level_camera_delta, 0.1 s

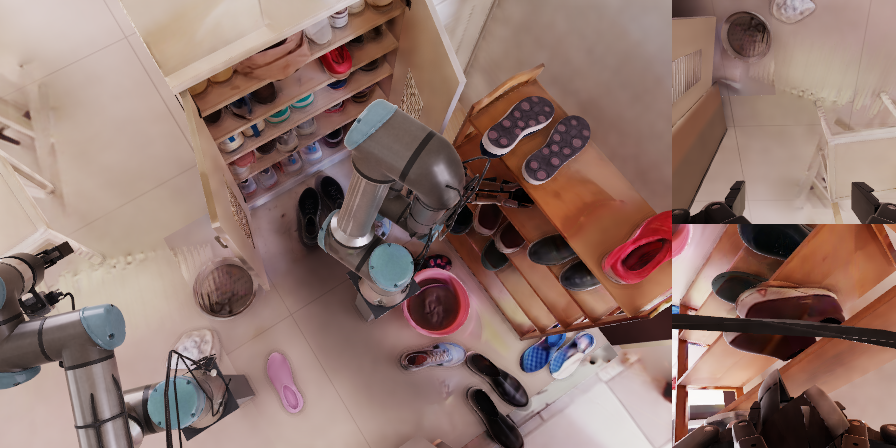R 390 1308 513, 83 55 -3, 21 -27 94, 56. L -620 993 233, -24 88 40, -86 0 -51, 87. Camera 1979, 0 95 30, 100 0 0

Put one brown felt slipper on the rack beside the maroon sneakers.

R544503468505513495460 L500500500500500500501
